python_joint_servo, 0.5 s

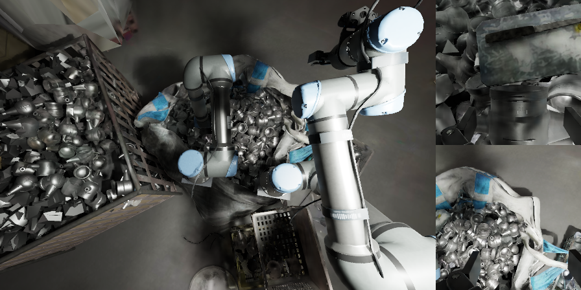R joints -72 -55 -112 -76 82 15, 380 -256 1129, 48 0 -88, 0 -100 0, 87. L joints -80 -164 -119 32 107 -36, 499 234 403, 26 34 -91, 75 -66 -3, 88. Camera -109 -5 1696, 25 12 -96, 16 -98 -8
right.servo_j([-1.263, -0.956, -1.950, -1.328, 1.430, 0.262])
right.gripper.move(0.087)
left.servo_j([-1.390, -2.864, -2.079, 0.564, 1.862, -0.631])
left.gripper.move(0.088)

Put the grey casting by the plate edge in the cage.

left.servo_j([-1.367, -2.934, -2.010, 0.572, 1.854, -0.609])
